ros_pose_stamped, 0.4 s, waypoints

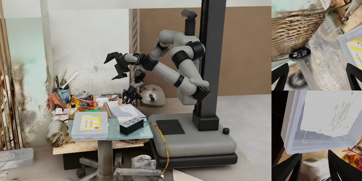R 339 -381 50, 48 25 -84, 61 58 53, 41. L 459 249 491, 68 -47 -57, -39 44 -81, 89. Camera 489 1797 946, -10 -93 -34, -99 10 0
right_pose: {position: {x: 0.3395, y: -0.3807, z: 0.0503}, orientation: {x: 0.396, y: 0.873, z: 0.224, w: 0.173}}
right_gripper: {position: 0.0411}
left_pose: {position: {x: 0.4588, y: 0.2486, z: 0.4906}, orientation: {x: -0.356, y: 0.811, z: -0.394, w: 0.244}}
left_gripper: {position: 0.0892}

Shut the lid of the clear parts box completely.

right_pose: {position: {x: 0.3366, y: -0.3766, z: 0.0474}, orientation: {x: 0.397, y: 0.874, z: 0.226, w: 0.166}}
right_gripper: {position: 0.0419}
left_pose: {position: {x: 0.5087, y: 0.1994, z: 0.4543}, orientation: {x: -0.426, y: 0.771, z: -0.444, w: 0.161}}
